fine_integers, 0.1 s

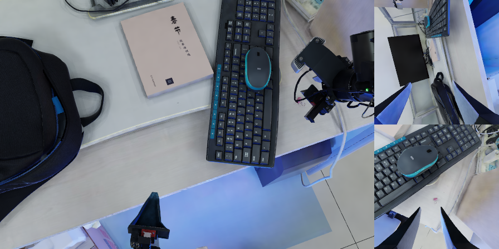R 437 -323 130, 48 12 -87, 45 -88 13, 39. L 307 70 180, 85 -42 -31, -25 18 -95, 85. Camera 234 35 795, 31 -12 -94, -36 -93 0
43654,-32298,12991,29368,7531,8038,3862,30660,6960,18031,-10730,18308,-12888,8485

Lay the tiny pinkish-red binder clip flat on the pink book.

42907,-32855,10931,29852,7393,7361,3765,30851,6994,18395,-10819,18088,-12978,8528
